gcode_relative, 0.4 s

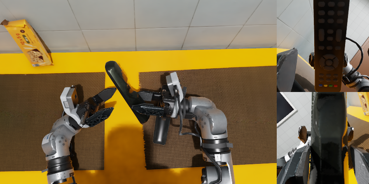R 273 6 130, 9 99 10, 75 0 -66, 47. L 275 72 135, 40 -80 44, -75 -1 66, 79. Camera 149 0 701, 25 0 -97, 1 -100 0

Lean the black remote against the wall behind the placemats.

T1 G91 G1 X-0.3 Y-0.3 Z0.4 A0.0 B0.0 C0.0 S0.2
T2 G91 G1 X-0.6 Y-0.9 Z0.5 A-0.1 B-0.2 C-0.1 S79.8
